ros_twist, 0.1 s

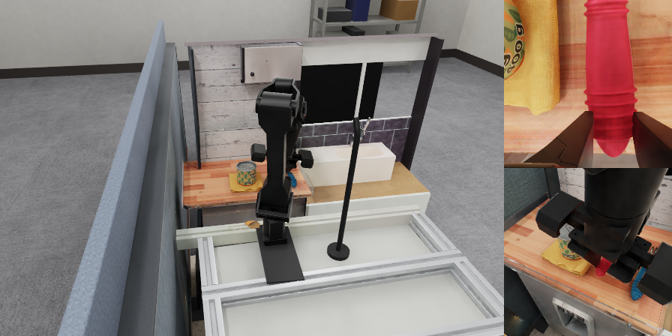R 227 -57 60, 17 17 -97, -9 -98 -18, 15. Camera -715 174 677, 84 -14 -52, -16 -99 0

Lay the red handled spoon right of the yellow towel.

twist: {linear: {x: -0.002, y: 0.005, z: -0.002}, angular: {x: 0.04, y: -0.02, z: -0.04}}
gripper: {position: 0.000}
